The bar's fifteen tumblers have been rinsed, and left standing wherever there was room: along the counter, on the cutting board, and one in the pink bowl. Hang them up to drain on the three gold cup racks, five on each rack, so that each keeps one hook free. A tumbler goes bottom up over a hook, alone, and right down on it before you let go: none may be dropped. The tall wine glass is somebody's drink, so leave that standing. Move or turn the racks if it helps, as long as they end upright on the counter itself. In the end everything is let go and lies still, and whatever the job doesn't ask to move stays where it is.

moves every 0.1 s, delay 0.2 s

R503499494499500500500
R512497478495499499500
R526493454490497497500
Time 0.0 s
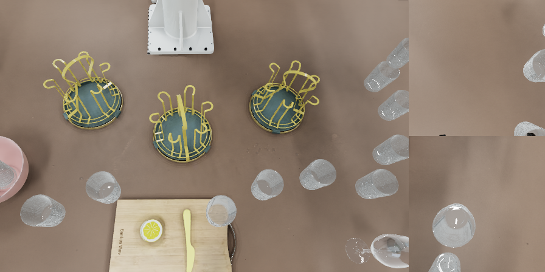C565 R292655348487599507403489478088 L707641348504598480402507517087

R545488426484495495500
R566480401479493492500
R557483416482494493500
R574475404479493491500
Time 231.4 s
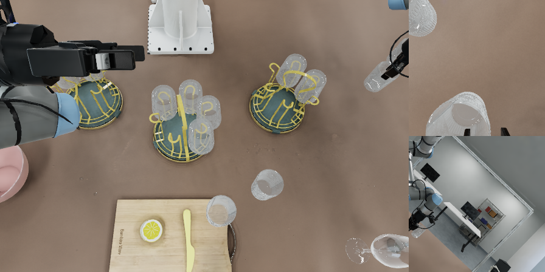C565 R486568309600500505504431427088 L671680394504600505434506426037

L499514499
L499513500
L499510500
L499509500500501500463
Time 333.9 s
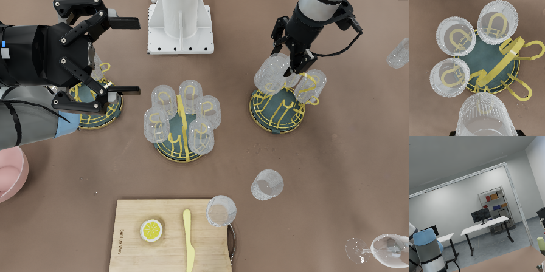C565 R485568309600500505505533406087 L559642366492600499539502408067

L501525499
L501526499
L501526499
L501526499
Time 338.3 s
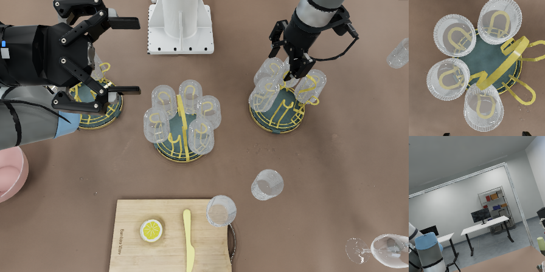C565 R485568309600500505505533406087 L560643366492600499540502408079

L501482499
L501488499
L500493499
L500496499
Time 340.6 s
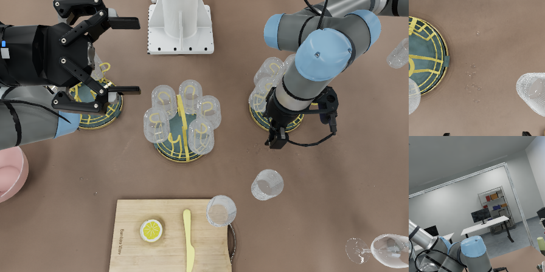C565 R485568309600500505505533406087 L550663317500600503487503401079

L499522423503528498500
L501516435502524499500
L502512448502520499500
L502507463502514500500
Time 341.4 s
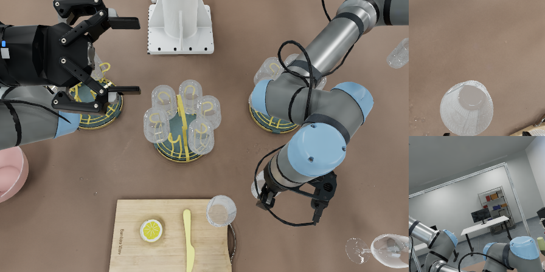C565 R485568309600500505505533406087 L550670291503600506455507411079

L500500498
hold
hold
hold
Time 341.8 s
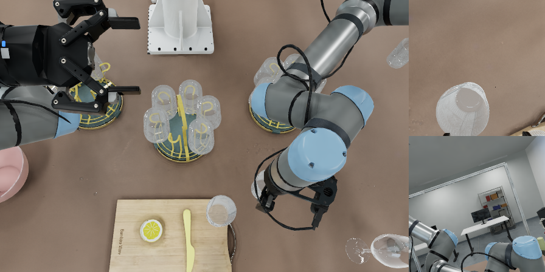C565 R485568309600500505505533406087 L550670290503600506455507411079

hold
L502505499500500500460
L504511498500500500460
L506516497500500500460
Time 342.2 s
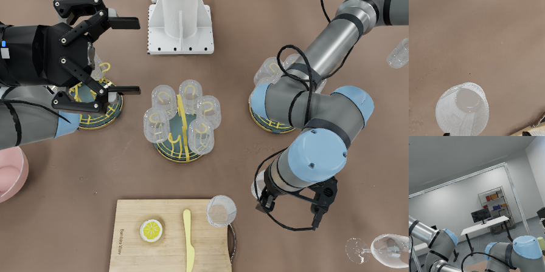C565 R485568309600500505505533406087 L551670290503600506455507411079

L508520496
L508523497500500500472
L507522498500500500488
L505523499
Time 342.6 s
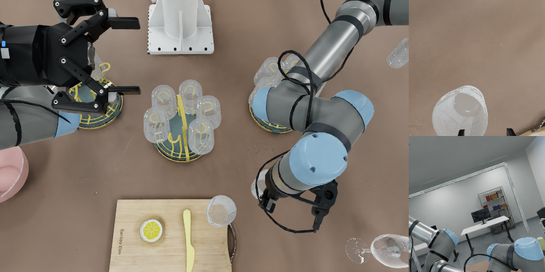C565 R485568309600500505505533406087 L552674288503600506455506411039

L503524501
L502524502
L501524502
L500522502
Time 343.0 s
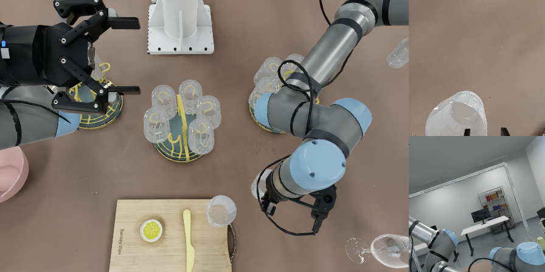C565 R485568309600500505505533406087 L553678288503600506455506411037

L499518502
L498516502
L498515502
L498512502
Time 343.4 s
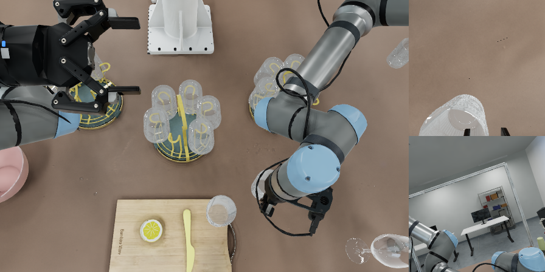C565 R485568309600500505505533406087 L554683288503600506455506411037

L498510502500500500463
L498509502500500500463
L498506502500500500463
L498504503
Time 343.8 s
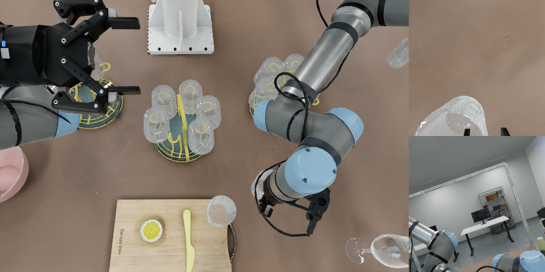C565 R485568309600500505505533406087 L554685288503600506455506411030

L498502503500500500478
L499501503500500500492
L499495503500500500493
L499490503501500499493
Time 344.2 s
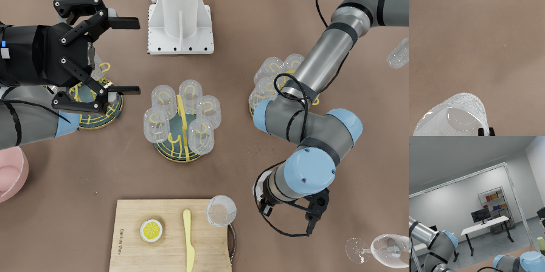C565 R485568309600500505505533406087 L553685288503600505455506411007

L500484502501500499493
L501482502
L501485500
L500489500
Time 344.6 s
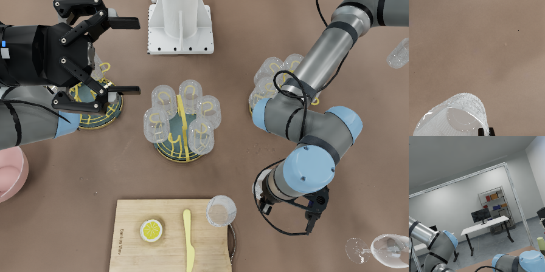C565 R485568309600500505505533406087 L553682288503600506455507411007

L501494500
L501497500
hold
hold
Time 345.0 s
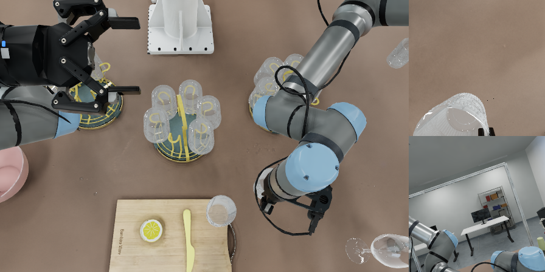C565 R485568309600500505505533406087 L553681288503600506455507411007

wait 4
L491482493496506504493
L471437479489519511493
L453392469481532517493
L457401473482529516493
L460402477482528514493
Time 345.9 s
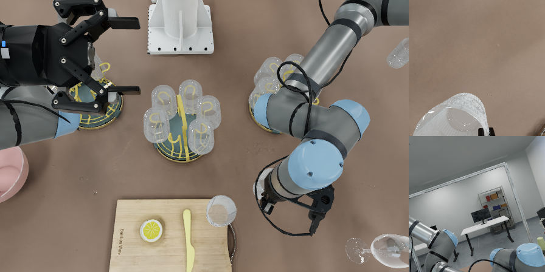C565 R485568309600500505505533406087 L549672285498600501447500415007

L474432487487519510493
L484456492492512506493
L491475496495507503493
L495488498498503502493
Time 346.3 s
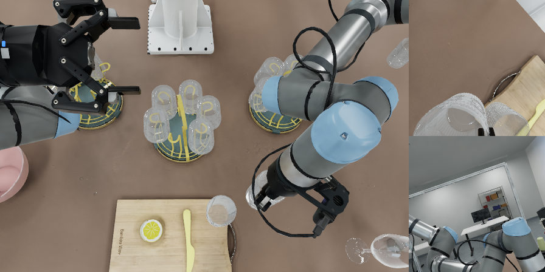C565 R485568309600500505505533406087 L541651280486598489431483429007

L497494499
L498497500
L499499500
hold
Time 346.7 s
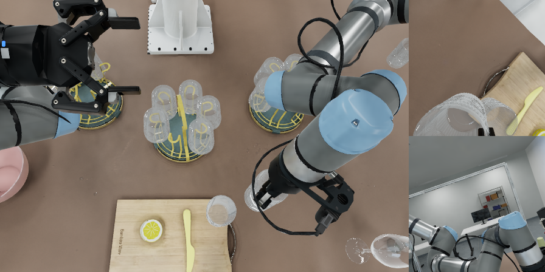C565 R485568309600500505505533406087 L540648279484598488430480432007

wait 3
L500500499499501500493
L496498498498503501493
L491495495495507502493
L485490493492512504493
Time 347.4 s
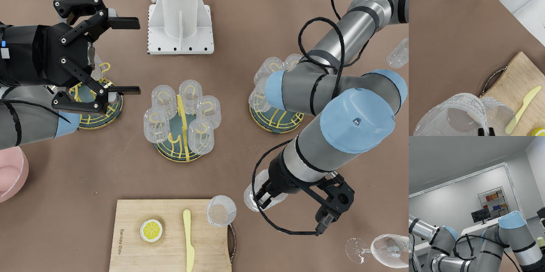C565 R485568309600500505505533406087 L539647279484598487430480432007

L478485491488517506493
L471479490484522508493
L465472490481526510493
L459466491477530512493
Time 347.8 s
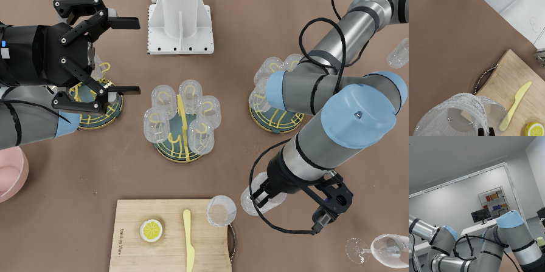C565 R485568309600500505505533406087 L536645277479596482424472441007

L455459494474533513493
L453453497471536514493
L451446503467538514493
L451441509464539514493
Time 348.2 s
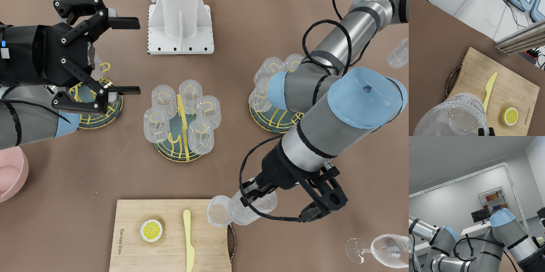C565 R485568309600500505505533406087 L526636275463588471416455469007

L453435516462540515493
L456432524460540515493
L459429532458540516493
L465428539457539516493
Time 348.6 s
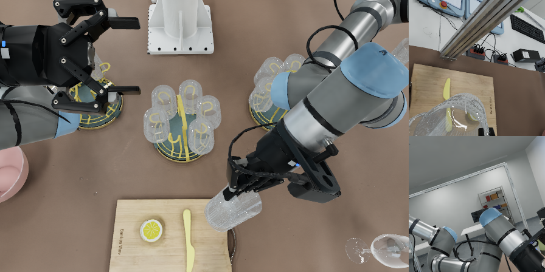C565 R485568309600500505505533406087 L515621276442572462419442513007

L471428546455537516493
L477429552455536516493
L484432557455533516493
L490436560456531516493
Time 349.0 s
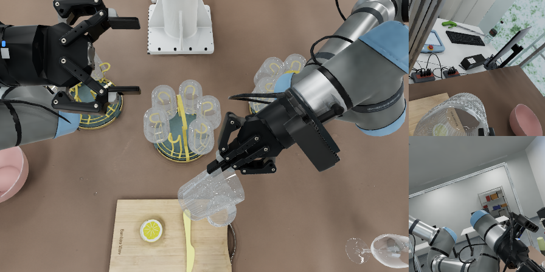C565 R485568309600500505505533406087 L507604285422549462438446557007

L496441562458529516493
L501446562460526516493
L506452560463523516493
L509459556467520515493
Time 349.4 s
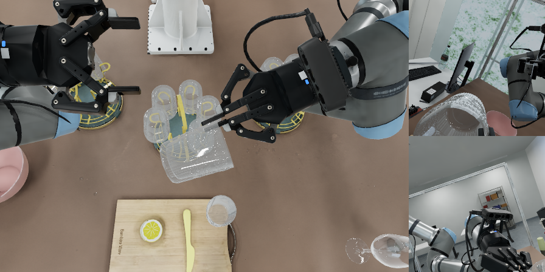C565 R485568309600500505505533406087 L504588299408525470463466587007

L510466550471518513493
L511472544475515511493
L509479535480511509493
L507486526486508507493
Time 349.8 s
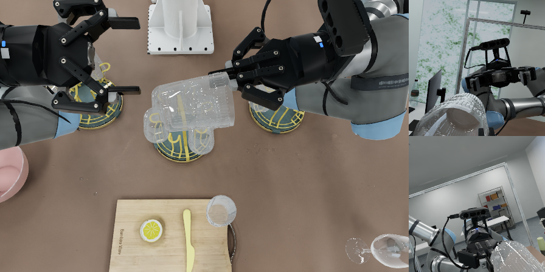C565 R485568309600500505505533406087 L506578312402508482481488598007

L505491517491505504493
L502495510495503503493
L500498506497502501493
L500499503
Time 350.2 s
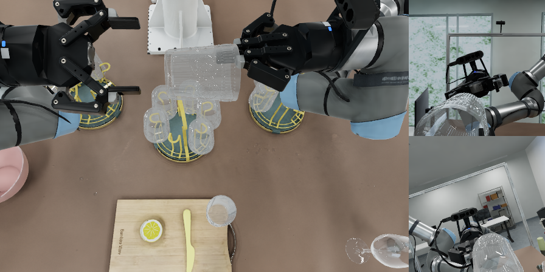C565 R485568309600500505505533406087 L508575318401501488488499599007

hold
hold
hold
hold
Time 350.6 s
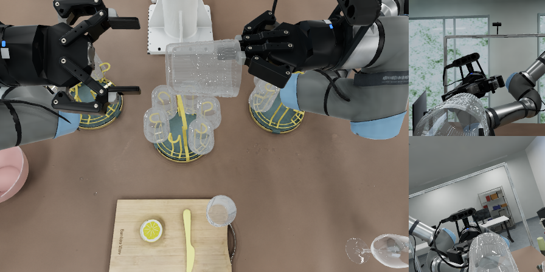C565 R485568309600500505505533406087 L509575318401500489489500599007

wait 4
R505504500
R509509500
R513513500
R516516501
R518516501
R517516501
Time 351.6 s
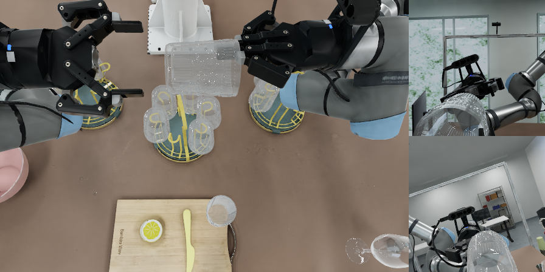C565 R487571309600500505505533406087 L508575318401500489489500599007

R519512501
R521508502
R520505502
R519502502
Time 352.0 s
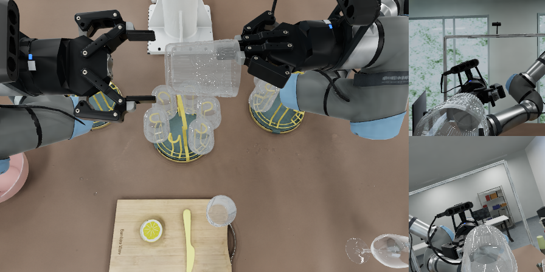C565 R491574309600500505505533406087 L508575318401500489489500599007

R516501501500500500460
R514500501500500500460
R511500501500500500460
R508500501
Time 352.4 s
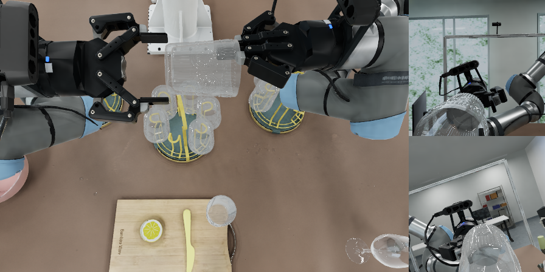C565 R495575309600500505505533406087 L508575318401500489489500599007

R506500501500500500460
R506500502500499500460
R505499502500499500460 L499500500500499500537
R504498502500499500460 L499499500500500500537
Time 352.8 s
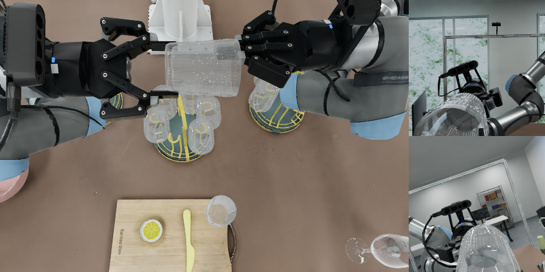C565 R496575309600500505504533406067 L509575318401500489489500599007

R504497502 L499498500500500500537
R503496502 L498497500501500500537
R496497501 L499497501500500500524
R489497500 L499497501500500500509
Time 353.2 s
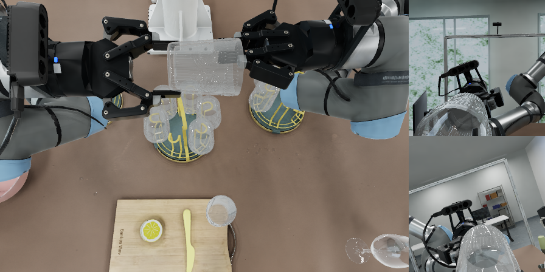C565 R497575309600500505505533406067 L509574318401500488488500599035

R484497500 L499498500
R480497499 L500498500
R479498499
R481498499
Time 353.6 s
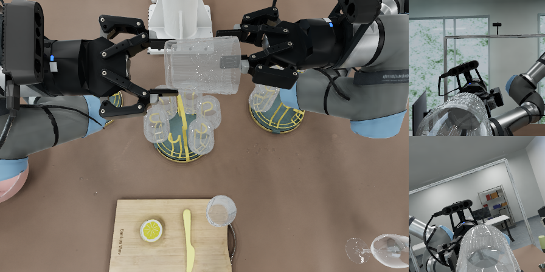C565 R495574309600500505505533406067 L508574318401500488488500599044

R483496499499504507490 L500497500502501500509
R485495498499507515490 L500495500505501501509
R486494498499510522490 L500493500507502501517
R487493498499512527490 L500492500508503501517
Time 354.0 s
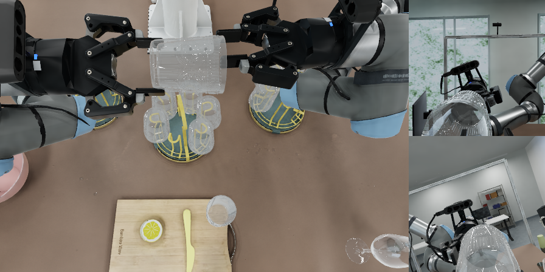C565 R491574309600503504503533406067 L508573318401500489489499599044

R486492499499513529490 L500492500509503501518
R486492499499513530490 L500492500509503501517
R485492500499513530490 L500492500510503501519
R485492500498514531490 L500492500510503500518
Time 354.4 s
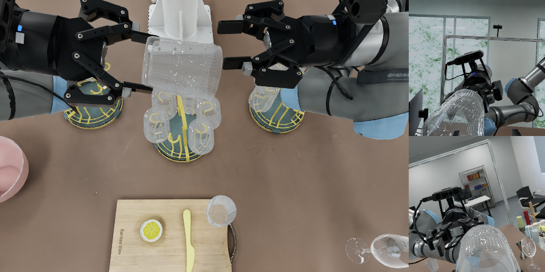C565 R488572308596528492484530406067 L508571318400500491491491599065

R485492500498514531490 L501492499510503500519
R485492500498514531490 L501492499510503500518
R487494501499510523490 L501494499507502500510
R490496501500507516490 L500496500505502501509
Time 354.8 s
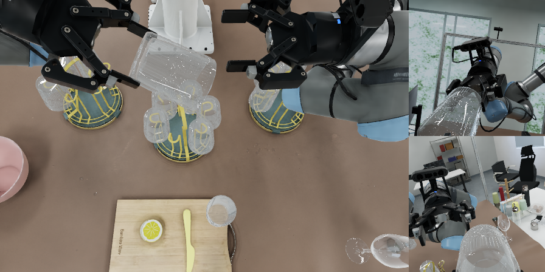C565 R485570308585549482468523408067 L508569318400500493493484598079

R493497501500504509490 L500498500
R496498500500502504490
R498497500
R500497500
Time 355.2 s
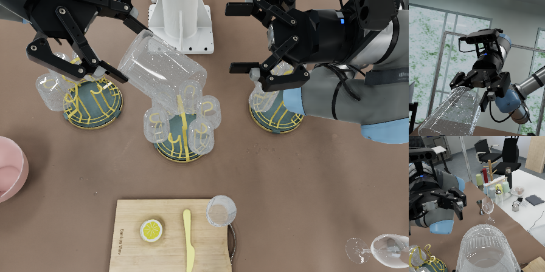C565 R483570308577560477460518410067 L508568318400500495495480598088

R500498500
hold
hold
hold
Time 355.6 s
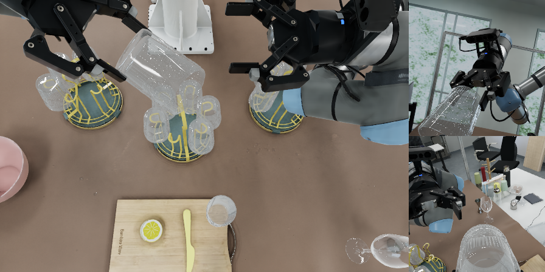C565 R483569308577560477459517410067 L508568318400500495495480598088

hold
hold
hold
hold
hold
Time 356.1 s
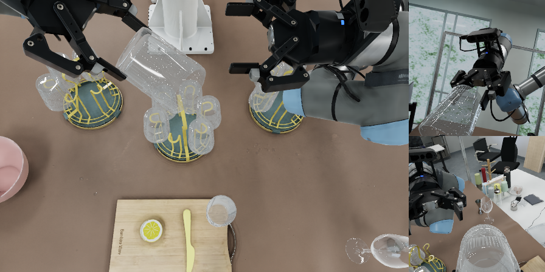C565 R483569308577559477460517410067 L508568318400500495495480598088

R499503500501501501490
R496509501503503502490
R491519503507507504490
R484531506511511506490
R476545511515516508490
R467557515518521511490
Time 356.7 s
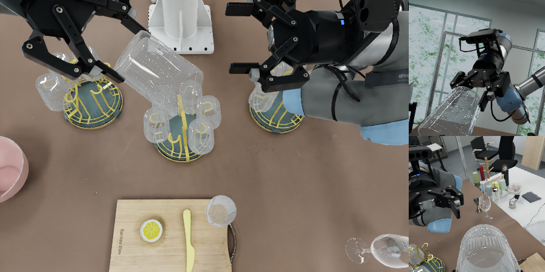C565 R481573308574563476454520413067 L508568318400500495495480598088

R457567521521525514490
R446575528523528517490
R436580536524530519490
R426583544525532521490
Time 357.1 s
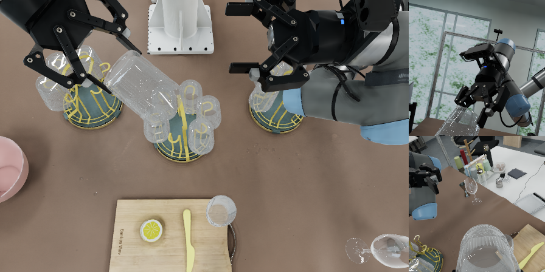C565 R473585311564572474439527426067 L508568318400500495495480598088

R417582552524532523490
R410578559523532525490
R429558548517524520490
R427552552516523520490
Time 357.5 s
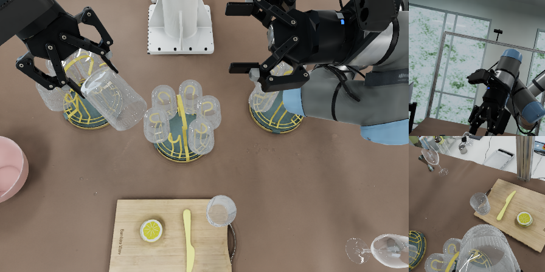C565 R455605321543587476417527451067 L508568318400500495495480598088

R425546555515522521490
R420543559515522522490
R419538560514521522490
R425531557513518520490
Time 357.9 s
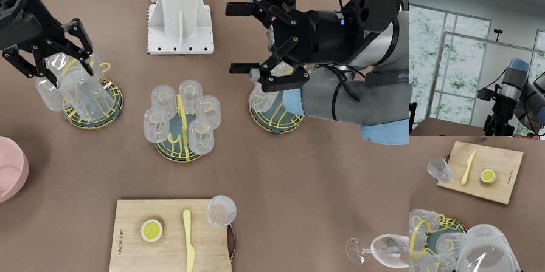C565 R437617333522596482406516471067 L508568318400500495495480598088

R436524549510515517490
R452516538507511513490
R469510525505507509490
R482506515503504505490
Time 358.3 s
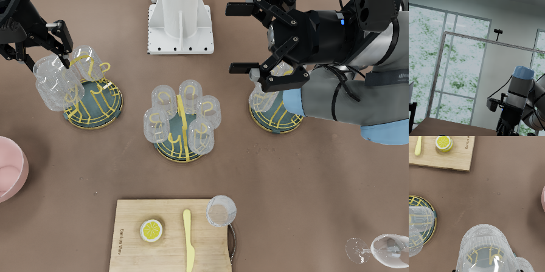C565 R420625345504599489401503487067 L508568318400500495495480598088

R490503509502502503490
R495502505
R498501504
R499501503
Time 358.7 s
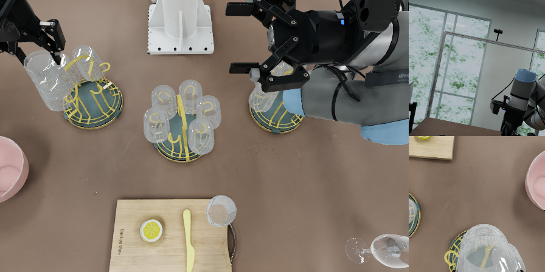C565 R415626349499600491400499491067 L508568318400500495495480598088

R500501502
hold
hold
hold
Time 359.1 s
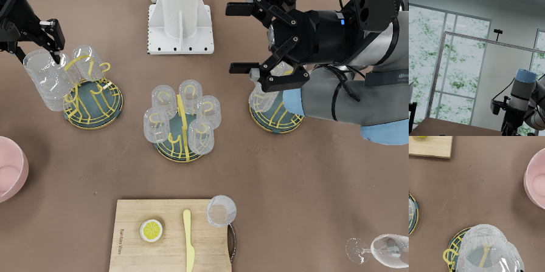C565 R415626349499600492400498491067 L508568318400500495495480598088

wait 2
R500505501
R500511503501500499490
R501517504
R501519505502499499490
R501521504
R501522502
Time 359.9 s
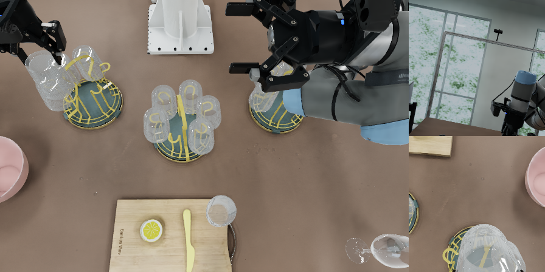C565 R415629350500600492400499490067 L508568318400500495495480598088

R500524501
R500525500
R500525500
R500525500
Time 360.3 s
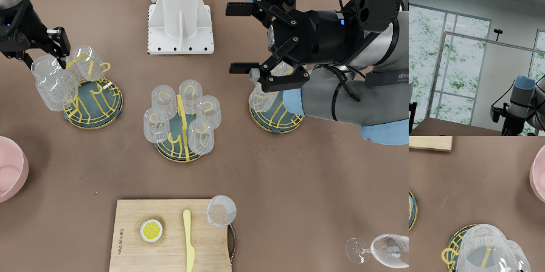C565 R416635351500600494401499490067 L508568318400500495495480598088

R500525500
R500521500
R499522500
R499522500
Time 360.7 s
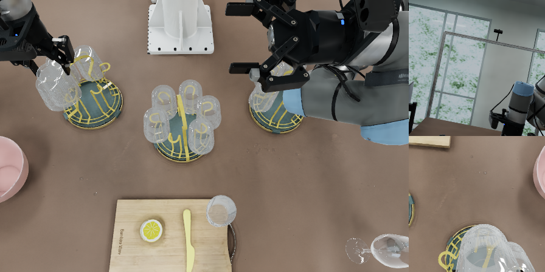C565 R416640351500600494401499490067 L508568318400500495495480598088

R499523500
R500524500
R500525500
R500525499
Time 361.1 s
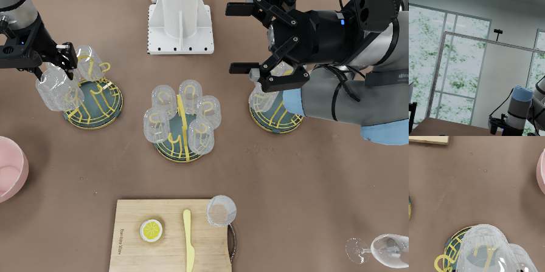C565 R415646351500600494401499490067 L508568318400500495495480598088

R500525499
R500521499
R500521500
R500522500
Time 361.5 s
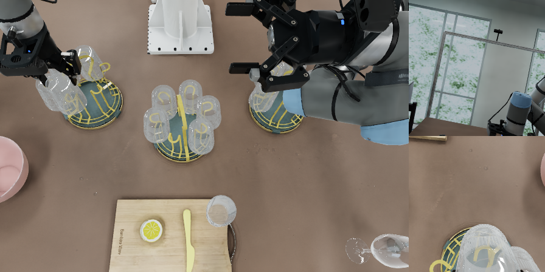C565 R416652351500600494401499490067 L508568318400500495495480598088

R499523500
R499524500
R499525500
R500525500
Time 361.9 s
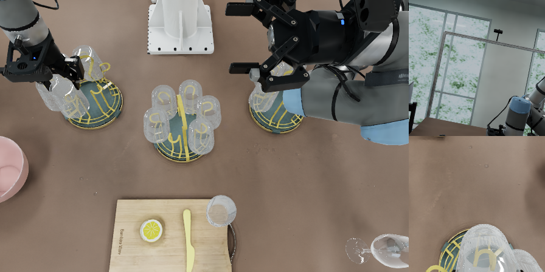C565 R416656351500600494401499490067 L508568318400500495495480598088

R500526500
R500522500
R500519500
R500516499
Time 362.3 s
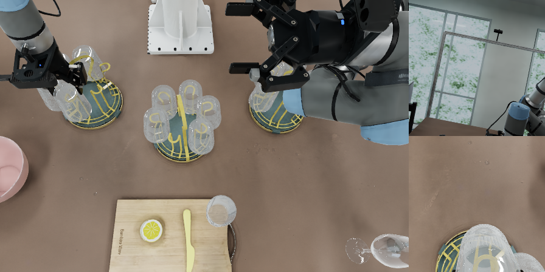C565 R416662351500600494401499490067 L508568318400500495495480598088

R500513499
R499512499
R499509500
R499507500
